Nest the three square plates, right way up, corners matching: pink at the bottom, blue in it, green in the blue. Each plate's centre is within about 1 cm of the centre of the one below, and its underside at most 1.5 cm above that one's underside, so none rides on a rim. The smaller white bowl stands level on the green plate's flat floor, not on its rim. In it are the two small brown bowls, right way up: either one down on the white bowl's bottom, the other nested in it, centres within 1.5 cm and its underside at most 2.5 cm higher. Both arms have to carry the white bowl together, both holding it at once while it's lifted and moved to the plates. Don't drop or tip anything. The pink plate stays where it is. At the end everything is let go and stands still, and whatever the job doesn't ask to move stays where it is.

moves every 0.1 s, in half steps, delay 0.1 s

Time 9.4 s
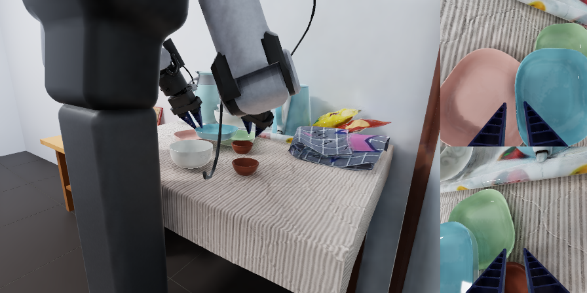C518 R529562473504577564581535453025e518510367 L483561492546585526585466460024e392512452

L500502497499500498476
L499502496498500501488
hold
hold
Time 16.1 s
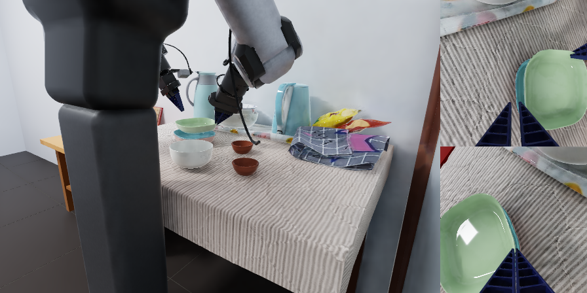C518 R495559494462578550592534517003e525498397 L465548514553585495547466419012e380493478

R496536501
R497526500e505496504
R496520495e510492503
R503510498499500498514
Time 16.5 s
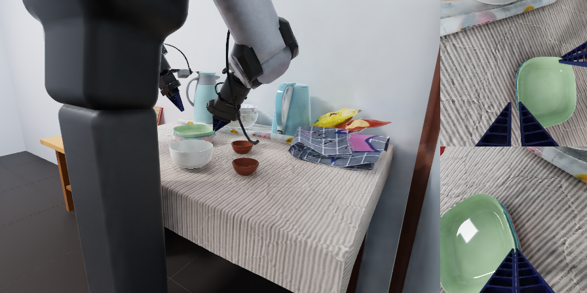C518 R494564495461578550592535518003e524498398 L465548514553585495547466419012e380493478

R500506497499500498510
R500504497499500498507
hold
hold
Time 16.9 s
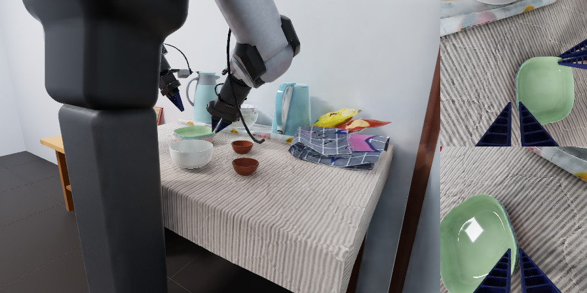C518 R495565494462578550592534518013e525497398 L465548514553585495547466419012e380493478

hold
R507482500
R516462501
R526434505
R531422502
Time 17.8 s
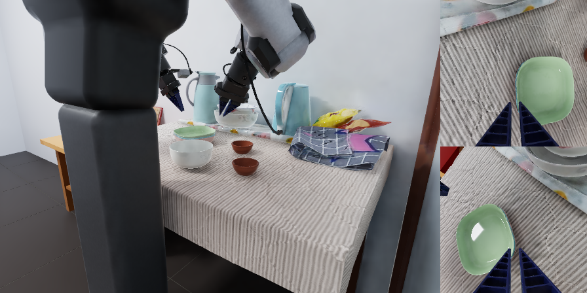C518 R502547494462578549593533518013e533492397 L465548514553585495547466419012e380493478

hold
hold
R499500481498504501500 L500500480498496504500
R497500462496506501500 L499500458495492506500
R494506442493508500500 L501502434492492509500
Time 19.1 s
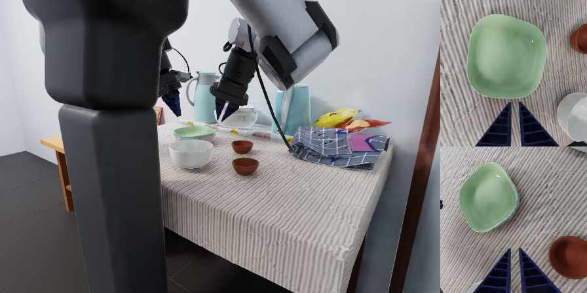C518 R500548468468583545594535501013e537497377 L465548487540591493566465434012e380499472

R492504429492510499500 L501502420488490511500e503502500
R496500458496506498500e491512467 L499502451493494508500e497488512
R495502456496504501500e489512468 L498500454495496506500
R494502445494508502500 L498502437492490509500
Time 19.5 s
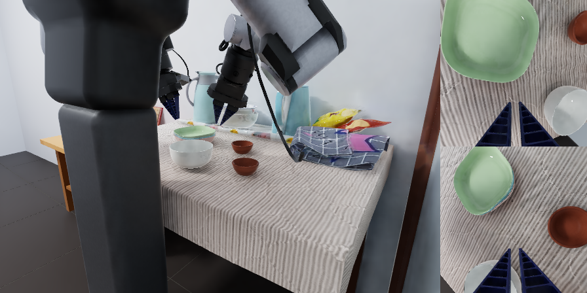C518 R499549457471586543594534494013e537498369 L465549475535593490573466441012e381499472

R493504430490510500500 L500500423490488510500
R495500456494506499500 L500500453495494506500e505488516
R496500458496506501500 L502500452495494506500e505484526
R497502442494510499500 L498502440493490510500
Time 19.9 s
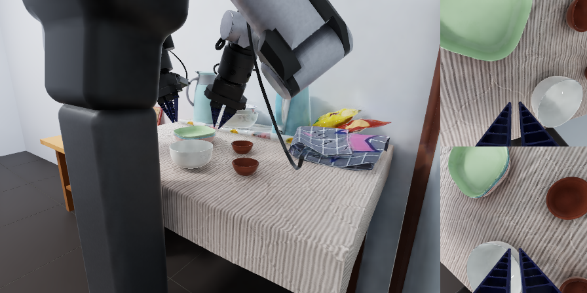C518 R498549445474588540593534486013e535499360 L464549463530595488581468450012e384500471

R495504429492510499500 L499500421490490510500
R492502456496506501500 L500500453495494506500e515494514
R496504461496506501513 L500502456495494506514e515488524
R496504454493508500513 L497506452494492509514
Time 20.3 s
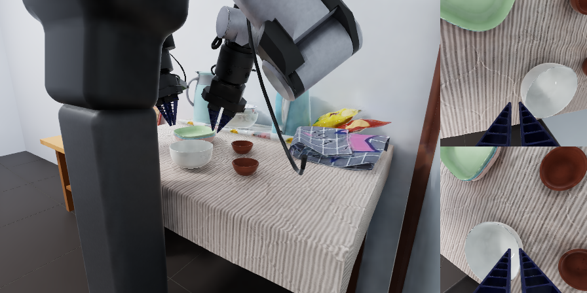C518 R497549435476589538592533480015e535498353 L465549452526595484585470457014e387501472

R496506451493508500508 L500506446493494508508
R496504461494506499500 L501504457495494506500e521496512
R497504472497504500500 L499502468496496505500e516484525
R495510486497504500500 L500510483496498505500
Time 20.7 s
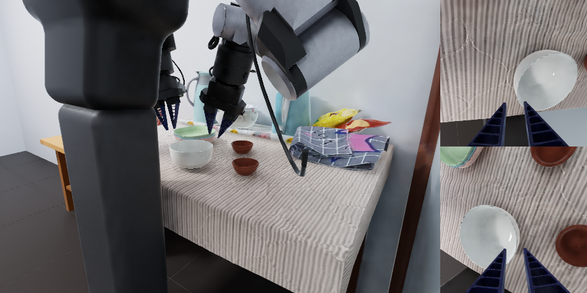C518 R496550426478591535591532474025e533498347 L465550442521596482589473463025e391501474

R495516494 L501516487495496504500
R494516495496504501500 L502516489495496504500
R495514496 L499514488498496504500e505484521
R496512498 L500514490e507480527
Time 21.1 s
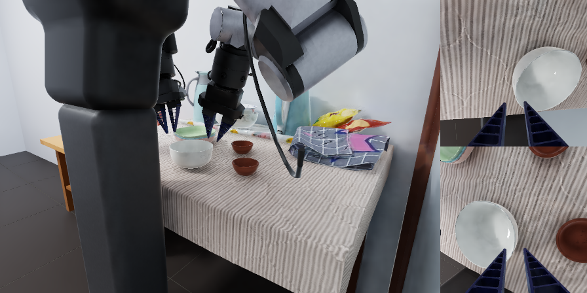C518 R496553425479592534591531471025e532498346 L465552440520596480590474466025e393500475

R496512498498504501500 L499512496500498503500
R496512498 L498512494498496504500
R494512499497502500500 L500512493
R496508498 L501508494e504492509
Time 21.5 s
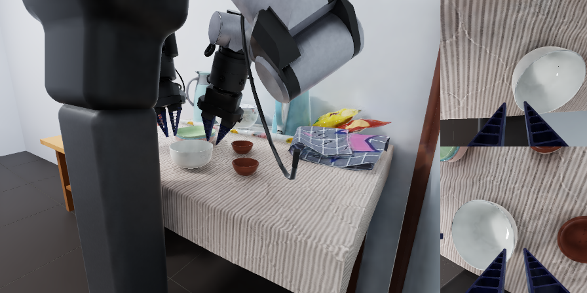C518 R495555425480592533590531469025e531499345 L465555439519596480591475467025e394498478

L499504496e501490512
hold
hold
hold
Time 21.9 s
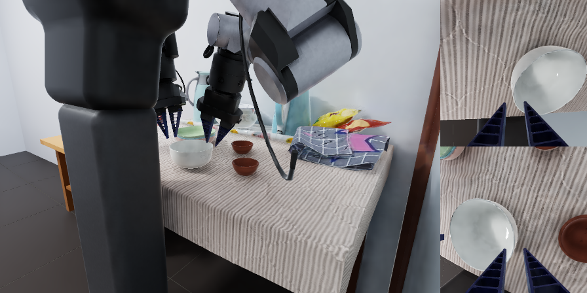C518 R495556425480592533590531469025e530500346 L465555438518596480592476468025e394498478

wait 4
R496514505 L500514497498500501500
R494528512 L502528493
R493532510 L504532492
R493526508 L504528489
R495518506 L502520493
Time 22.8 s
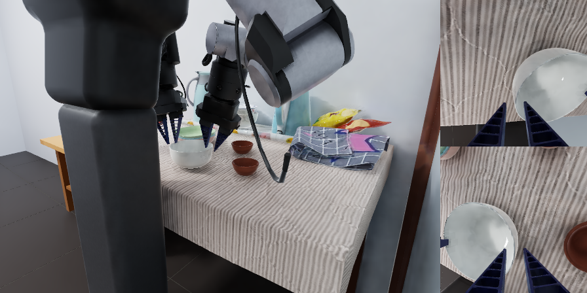C518 R494561427480592533590531469025e529501347 L466560438518596479592476468025e394499477

R495512504 L501512494
R500506503500500500475 L500506497499500498475
R500502500500500500475 L500502497499500498475
R500500500500500500487 L499500498500500500487
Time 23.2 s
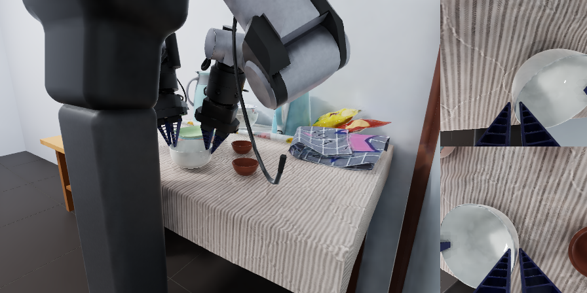C518 R493563427480592532590531468009e528502347 L467562437518596479592475468008e394499476

hold
hold
hold
R500482503 L501482502
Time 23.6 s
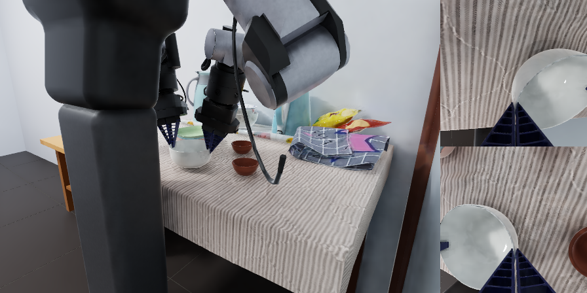C518 R493563428480592532590531468004e528502348 L466562437518596479592476468004e394499477

R501464504 L501464504
R501446519 L501446519
R500436530 L501438529
R504444532 L504444532e510462540
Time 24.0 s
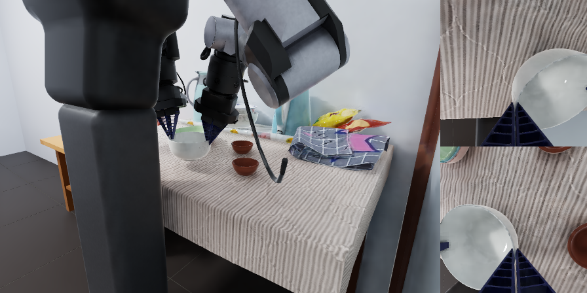C518 R493553430480593532590531468004e530502352 L466553439518596478592476468004e395497480

R503454528 L503456528e508460538
R501474514e523488525 L502476516
R502490506e520486510 L503492508
hold
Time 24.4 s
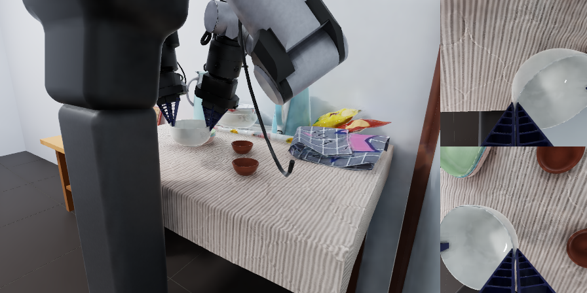C518 R493548433480592532590531468004e533501359 L466548442518596479592475468004e396492484

hold
hold
R497500522 L499500526
R496500545 L497500547
R497500564 L500500567
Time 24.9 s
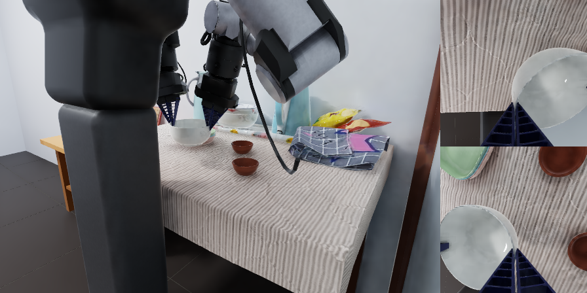C518 R493548436480592532590531468004e534501362 L466547445518596478591475468004e395491485

R498500571e515486574 L499500573
R497500570e518480571 L498500571
R498500571 L499498573
R496500572 L497500574
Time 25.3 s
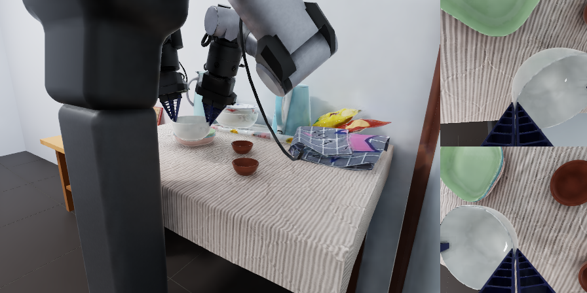C518 R492548450480592532590531468004e535499376 L465548459518596478591476468004e391486488

R498500571 L500498574
R497500570 L499498573
R496500572e495476564 L499498576
R498500571e495474561 L499500576
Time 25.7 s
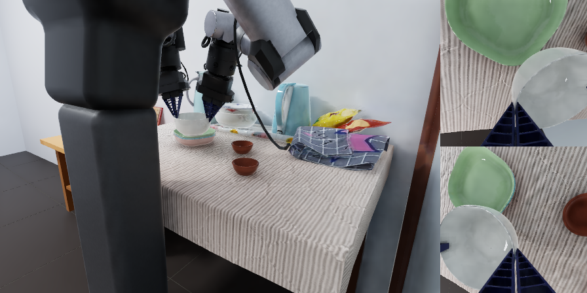C518 R491548464480592533590531469004e532497389 L464547473518596478591476467004e389482490

R498500571 L500500574
R496500572 L499500576
R497500570 L497498574
R497518564 L498516568
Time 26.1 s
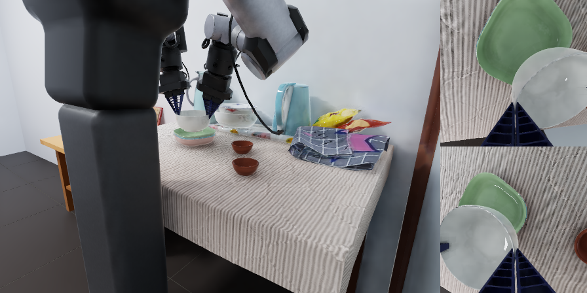C518 R491548479480592533590530469004e529493401 L464548488518596478591476467004e389479492

R498538558 L499536563
R499532536 L500532540
R501530514e499488513 L500528517
R501534504e505492504 L503534508
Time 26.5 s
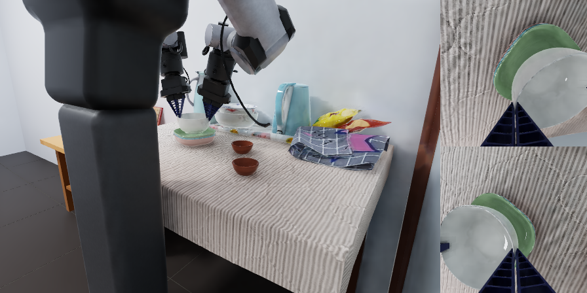C518 R490553489480592533590531469004e524490408 L463553497518596479592476468004e392479492

R503530498 L503530500
R500520497 L500520500
R499512498498500501514 L498510501500500500514
R499506496498500501512 L500506500500500500513
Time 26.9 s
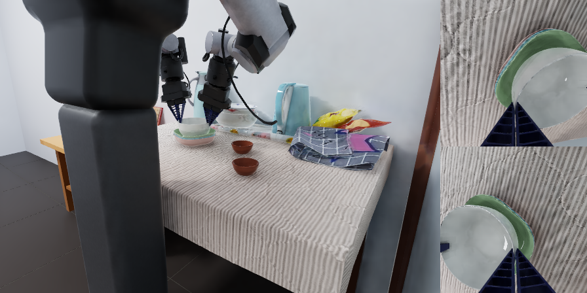C518 R490558489480592533590531469006e525490408 L463558498518596479592476468005e392481492

R500502497500500500509 L500502500500500500510
hold
hold
hold
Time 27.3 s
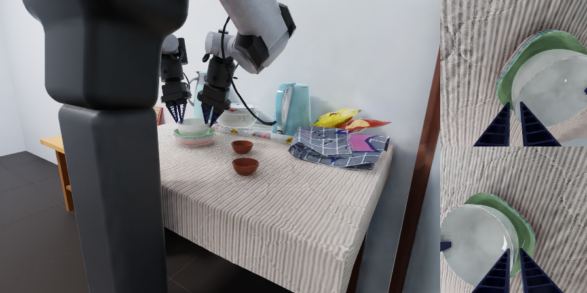C518 R490558489479592533590531469015e525490408 L463558498518596479592476468015e392481492

R506486498 L497484500
R512468496 L494468502
R513446498 L488446507
R513434498e531470505 L486436508
R510440500e528470504 L489442508e488480507
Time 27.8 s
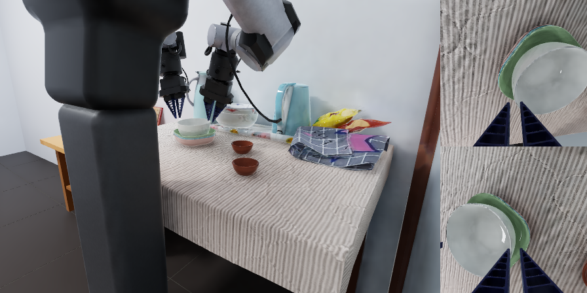C518 R493549487479592532589531468015e528487408 L461549499518596478592476469015e390478493

R510452500 L492452506
R503474500 L494474502
R501488502 L497492502
hold
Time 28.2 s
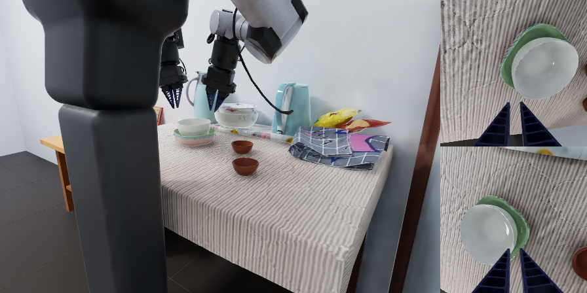C518 R494544487480592532590531468015e531484408 L460543499518596479592476468015e388475494

hold
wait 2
R505502484502494499500 L513502491503506500500
R514506465502488496500 L529504481506512498500
R518512444504484495500 L548508467508520497500
